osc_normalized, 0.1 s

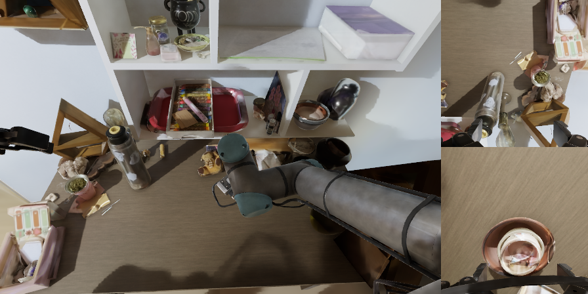R 464 -144 91, 20 -28 -94, 82 58 0, 87. L 374 369 423, 45 0 -89, 0 100 1, 87. Camera 81 -3 765, 64 -5 -76, -5 -100 3

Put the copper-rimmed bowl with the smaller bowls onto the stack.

[-0.084, -0.019, -0.007, -0.022, -0.109, -0.059, -0.08, 0.000, 0.000, 0.000, 0.000, 0.000, 0.000, -1.00]
